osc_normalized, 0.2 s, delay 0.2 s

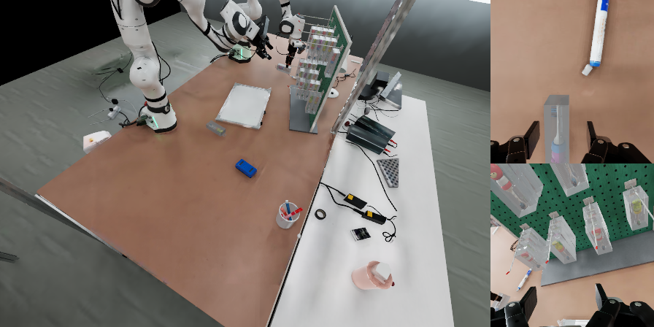R 443 -4 359, 60 48 -64, 30 -88 -38, 72. L 428 528 68, -1 -4 -100, -6 -100 4, 58. Camera 851 -1152 876, -24 55 -80, 88 47 6

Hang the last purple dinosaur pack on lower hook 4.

[0.004, 0.005, 0.004, 0.000, 0.000, 0.000, -0.61, -0.003, 0.001, -0.028, 0.000, 0.000, -0.007, -0.30]
